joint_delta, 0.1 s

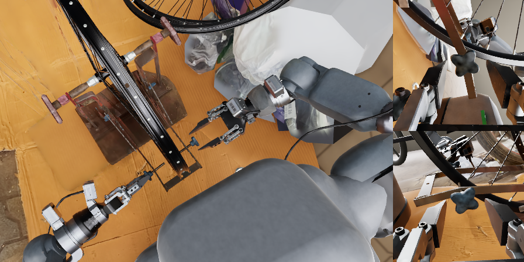R joints -64 48 -8 75 35 30 -68, 249 -61 207, -1 99 -14, 99 -1 -11, 45. L joints 74 -44 4 -74 -68 25 70, 231 96 212, 15 -99 -3, -24 -7 97, 44. Camera 98 27 1428, 14 -8 -99, -50 -87 0

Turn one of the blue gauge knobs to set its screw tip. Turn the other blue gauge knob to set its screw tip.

R490509518501422632534475 L493501508502436638468474
